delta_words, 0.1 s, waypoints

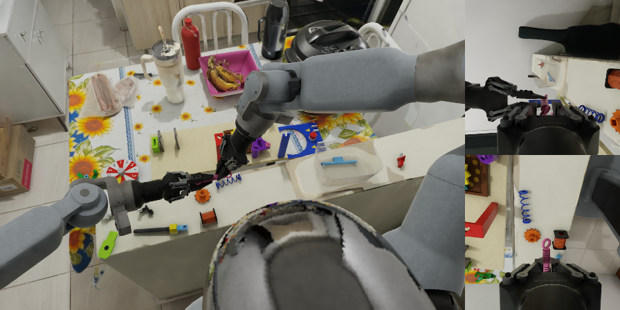R -35 713 380, -41 89 -21, 37 -6 -93, 12. L -61 711 366, 92 22 32, -19 97 -12, 26. Camera 1019, 0 85 53, 100 0 0

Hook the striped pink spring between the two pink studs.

R right 1 tipaway 0 close 12 L left 19 up 5 near 7 tipaway 0 open 1
